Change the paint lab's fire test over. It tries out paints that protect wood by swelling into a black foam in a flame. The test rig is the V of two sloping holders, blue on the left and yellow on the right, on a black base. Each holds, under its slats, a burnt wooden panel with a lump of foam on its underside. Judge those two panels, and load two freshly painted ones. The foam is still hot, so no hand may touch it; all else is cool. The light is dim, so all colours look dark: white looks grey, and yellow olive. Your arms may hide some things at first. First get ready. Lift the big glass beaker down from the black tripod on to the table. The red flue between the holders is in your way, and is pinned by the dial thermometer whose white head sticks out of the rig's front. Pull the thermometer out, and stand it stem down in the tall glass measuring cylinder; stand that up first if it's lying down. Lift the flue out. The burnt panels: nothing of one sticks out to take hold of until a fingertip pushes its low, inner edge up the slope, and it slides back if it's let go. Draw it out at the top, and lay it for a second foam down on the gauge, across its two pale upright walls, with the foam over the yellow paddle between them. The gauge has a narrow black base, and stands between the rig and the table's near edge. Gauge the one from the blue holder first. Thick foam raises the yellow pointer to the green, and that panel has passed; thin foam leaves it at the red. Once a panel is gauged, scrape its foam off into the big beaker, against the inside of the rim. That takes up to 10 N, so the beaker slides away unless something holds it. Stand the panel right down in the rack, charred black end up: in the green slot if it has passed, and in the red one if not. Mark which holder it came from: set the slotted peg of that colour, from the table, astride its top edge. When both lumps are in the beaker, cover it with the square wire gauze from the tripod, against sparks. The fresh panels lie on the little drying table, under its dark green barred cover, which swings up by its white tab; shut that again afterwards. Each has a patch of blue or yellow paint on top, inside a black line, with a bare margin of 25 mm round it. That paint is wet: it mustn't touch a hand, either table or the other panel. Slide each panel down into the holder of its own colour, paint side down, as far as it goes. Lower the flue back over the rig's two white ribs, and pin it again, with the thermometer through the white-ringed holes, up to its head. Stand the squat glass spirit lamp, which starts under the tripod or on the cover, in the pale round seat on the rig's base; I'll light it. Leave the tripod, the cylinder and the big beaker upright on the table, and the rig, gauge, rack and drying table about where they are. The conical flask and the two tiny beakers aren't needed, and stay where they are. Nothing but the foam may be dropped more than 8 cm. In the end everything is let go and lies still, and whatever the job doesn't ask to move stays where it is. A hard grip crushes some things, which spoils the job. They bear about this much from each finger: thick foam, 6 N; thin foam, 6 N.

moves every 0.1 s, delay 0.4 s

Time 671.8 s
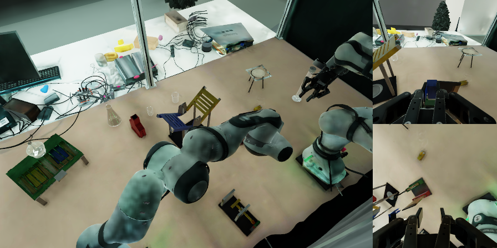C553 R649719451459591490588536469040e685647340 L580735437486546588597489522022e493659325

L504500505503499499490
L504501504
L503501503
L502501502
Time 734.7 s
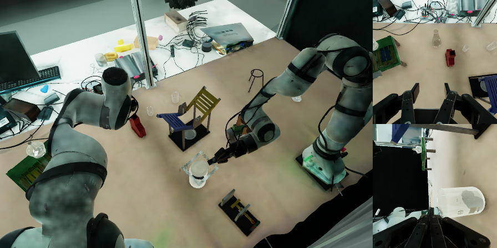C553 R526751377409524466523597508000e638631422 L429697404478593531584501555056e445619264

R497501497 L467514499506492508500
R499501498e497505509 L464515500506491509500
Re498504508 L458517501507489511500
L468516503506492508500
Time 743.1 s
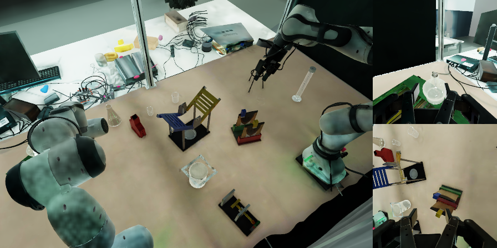C553 R592703467463590479581543541062e672622378 L328734398406535499499500600056e422633313

R495486502
R495487502
R496488502
R497492501
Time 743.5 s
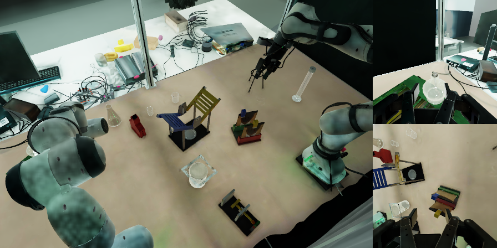C553 R593702469464591479581541541062e672621379 L328734398406535499499500600056e422633313

R498497500
hold
R499502499
R499501499
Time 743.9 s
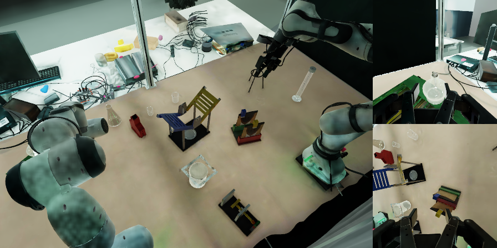C553 R592699470464591479582542540062e672621380 L328734398406535499499500600056e422633313

hold
hold
hold
hold
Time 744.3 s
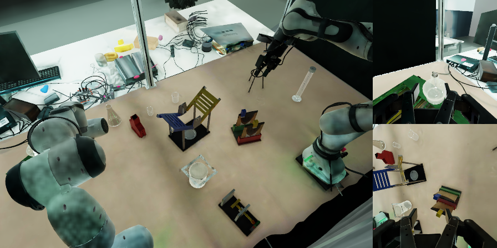C553 R592699470464591479582542540062e672621380 L328734398406535499499500600056e422633313

hold
hold
L491505502
L482510505
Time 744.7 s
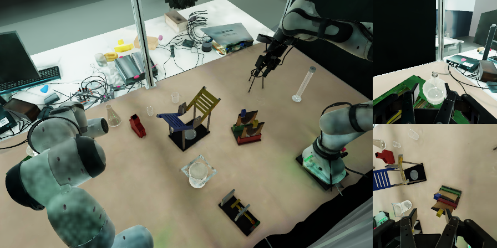C553 R591699470464591479581542540062e672621381 L328734398406535499499500600056e422633313

L473514505
L468516506
L467517508
L474515509
L477513511
L480511511
L481510511
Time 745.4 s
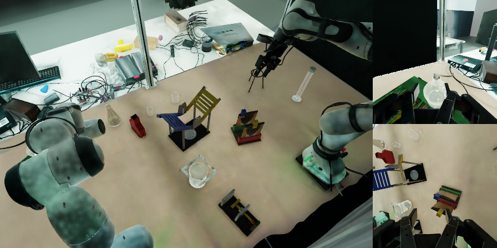C553 R591698470464591479581542540062e672621381 L323735396406535498498501600056e420634314

L481510510
L482510510
L482510510
L482510509
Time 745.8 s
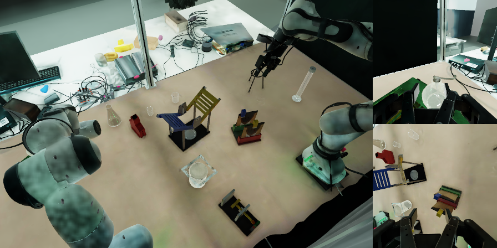C553 R591698470464591479581542540062e672621381 L318738396406535497498501600056e418636316

L484509509
L487508509
L489507509
L491507509
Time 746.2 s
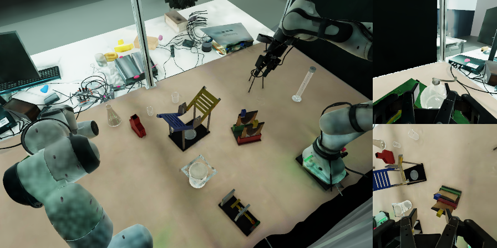C553 R591698470464591479581542540062e672621381 L315739397406535497498501600056e416638317

L492506509
L493506507
L494505505
L497503503
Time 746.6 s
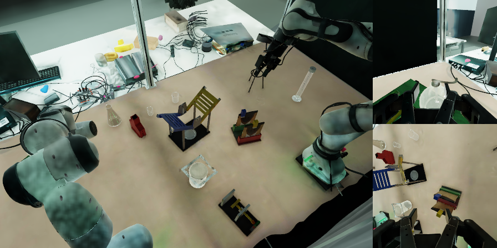C553 R591698470463591479581542540062e672621381 L314739397406535498498501600056e415639317

hold
L501499500501500500460
L501498499500500500460
L502498499500500500460
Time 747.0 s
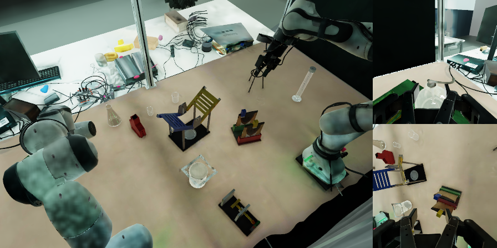C553 R591698470463591479581542540062e672621381 L312741399407535499499501600056e414640318

L502498499500500500460
L502498499500500500468
L502498499500500500477
L502498499500500500477
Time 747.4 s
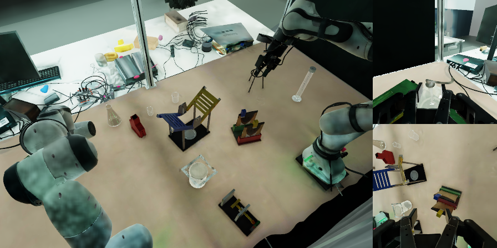C553 R591698470463591479581542540062e672621381 L311741399407536499499500600037e414641319

L502498499500500500477
L502498499
L502498499
L502498499
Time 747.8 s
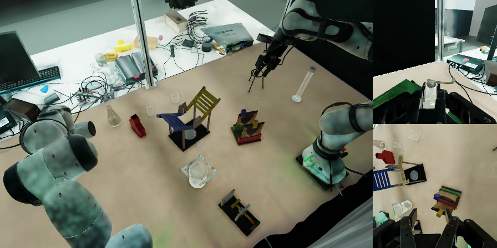C553 R591698470463591479581542540062e672621380 L311741399407536499499500600023e414641319

L502498499
L502498499
L501498498
L501498498
L501499498
L501499498
L501500498
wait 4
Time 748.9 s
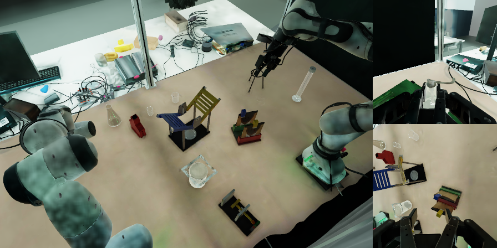C553 R591698470463591479581542540062e672621380 L312741399407536499499500600023e414640318

hold
L498477501
L496454502500500499490
L485437508502500496490
L475429513503500492490
L463429518504501490490
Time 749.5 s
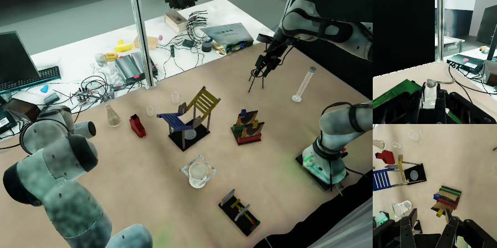C553 R592699470463591479581542540062e672621380 L312741399407536499499500600023e414640318

L456433521504501489490
L455440524504501489490
L458446527504502489490
L470453528504502491490
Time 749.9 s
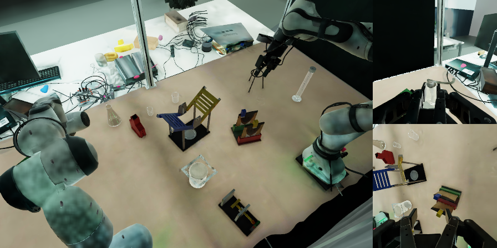C553 R592698470463591479581542540062e672621380 L309724401408539500499497600023e416635313

L480459529504503492490
L497469526503504494490
L510476524502504495490
L509487517501503497490
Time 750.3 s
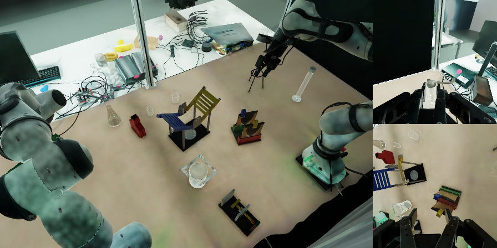C553 R592698470464591479581542540062e672621380 L298703405412548502498492600023e416633308

L505494510500502498490
L499500504
L496503502
L495504501
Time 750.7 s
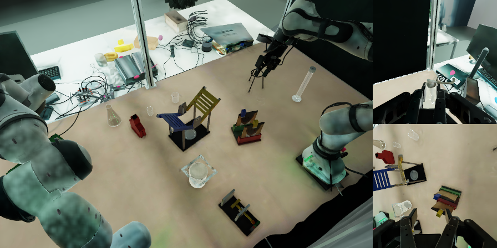C553 R592698470464591479581542540062e672621380 L299692411415552507500487599023e415633308

L495504501
L495504502
L495503502
L496502504
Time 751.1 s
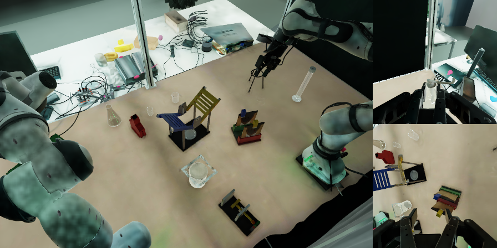C553 R592698470464591479581542540062e672621380 L300690413415552508501486599023e416632307

L497502505
L498501504
L499501503
hold
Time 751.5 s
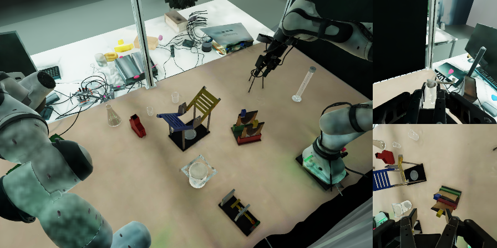C553 R592698470464591479581542540062e672621380 L300690412416553508501488599023e416632307

hold
hold
hold
hold
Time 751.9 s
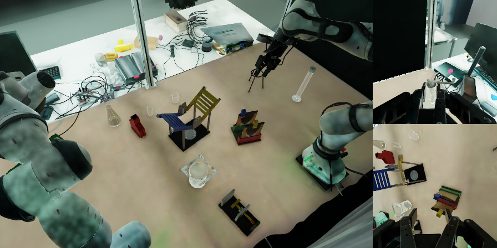C553 R591698470464591479581542540062e672621380 L299691413416553508502488599023e415633308

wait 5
L515497499500501500490
L530494500500502501490
L537492500
L547492496500502502490
L552492492501502503490
L556494489501502504490
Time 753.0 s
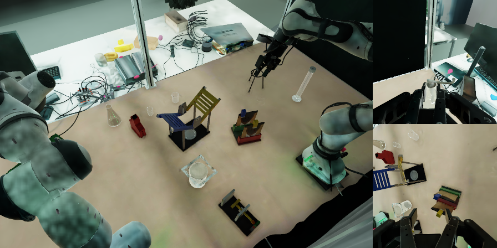C553 R592698470464591479581542540062e672621380 L300691414416553509502487599023e415633308

L545495487501501504490
L545496486501501504490
L546496486501502504490
L550496486501502504490
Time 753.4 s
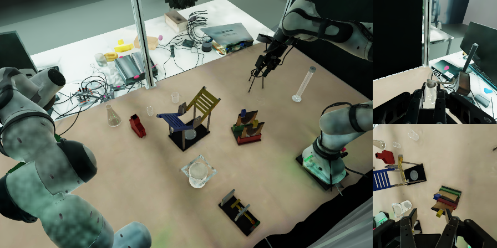C553 R592698470464591479581542540062e672621380 L311689417416553511505487599023e420630306

L541496486501502504490
L543495487502502504490
L544495487502502504490
L549495487502502505490
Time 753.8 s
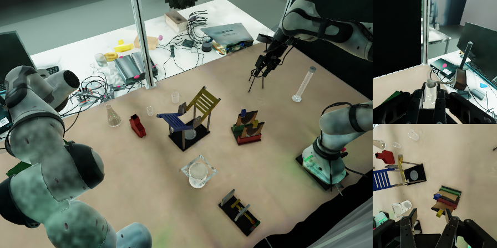C553 R592698470464591479581542540062e672621380 L324689417415552513508488599023e426627302

L541496487501501504490
L542495488502502505490
L543495488502502505490
L547495488502502505490
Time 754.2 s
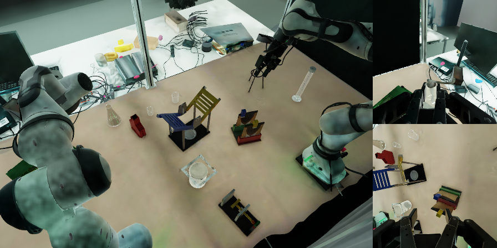C553 R592698470464591479581542540062e672621380 L336688417415550516511487599023e431624298

L539495488502502504490
L540495488502502504490
L541494488502502504490
L546495488502502505490
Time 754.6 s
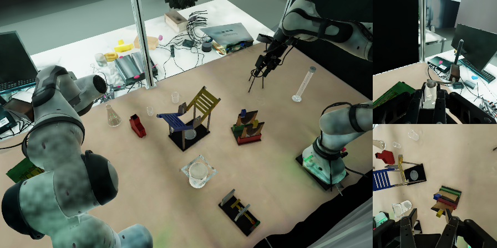C553 R592698470464591479581542540062e672621380 L348687416414548518513487598023e436622294

L538496489502501504490
L540496489502502504490
L541496489503502504490
L545496489503502504490
